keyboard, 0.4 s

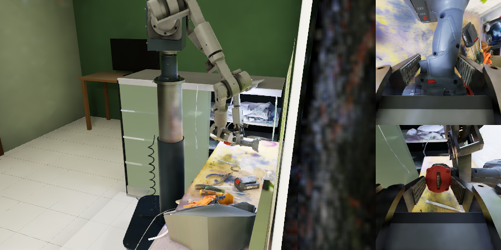R 215 617 1446, 31 51 80, 93 1 -37, 49. L 293 648 1472, 4 83 -56, -42 -49 -76, 63. Base. Camera 757, 0 34 94, 100 0 0

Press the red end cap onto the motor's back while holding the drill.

R> d4 f3 w6 x44 L> x41
